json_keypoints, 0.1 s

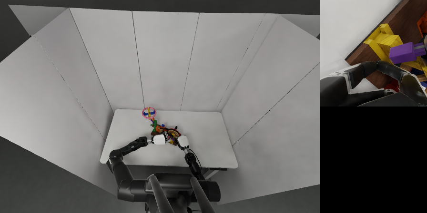R 446 -105 29, 43 33 -84, 77 35 53, 0, tips -4 144 170, -4 162 173, -9 119 109, -35 125 113, -59 129 105. L 426 -28 132, 57 -61 -54, -39 -79 48, 17, tips 7 130 179, 7 170 177, 12 121 112, 39 124 115, 64 129 106. Camera -107 55 1200, 64 -1 -77, 1 -100 1
{"right": {"points": [394.3, -145.2, 129.9, 438.1, -109.0, 23.7, 453.6, -102.0, 34.3], "thumb": [-3.9, 143.9, 169.8], "index": [-4.1, 161.9, 172.8], "middle": [-8.9, 118.8, 108.6], "ring": [-34.6, 125.1, 113.1], "little": [-58.7, 128.8, 105.4]}, "left": {"points": [357.6, 45.5, 196.6, 419.2, -42.8, 140.5, 433.7, -13.8, 122.9], "thumb": [6.9, 130.3, 178.7], "index": [7.1, 170.1, 177.2], "middle": [11.8, 121.4, 112.0], "ring": [38.9, 124.4, 115.2], "little": [64.0, 129.1, 105.8]}}

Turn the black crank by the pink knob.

{"right": {"points": [393.9, -145.1, 122.2, 435.0, -109.7, 14.7, 450.7, -102.7, 24.9], "thumb": [-3.9, 143.7, 169.9], "index": [-4.0, 161.5, 172.6], "middle": [-8.9, 118.8, 108.4], "ring": [-34.5, 125.1, 112.9]}, "left": {"points": [352.0, 32.9, 200.5, 417.0, -48.9, 140.7, 424.8, -33.2, 131.1], "thumb": [6.9, 130.0, 178.7]}}
